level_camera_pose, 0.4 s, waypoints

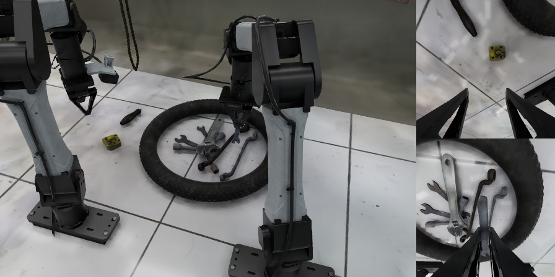R 82 548 691, -1 100 -1, 98 0 -21, 16. L -329 505 717, 0 100 -1, 48 0 -88, 64. Camera 641, 0 66 75, 100 0 0
R520637423499600499598500479016 L418626429500600499548500412064

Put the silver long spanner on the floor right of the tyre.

R557637409500600498597500475000 L418626429500600500548500412064
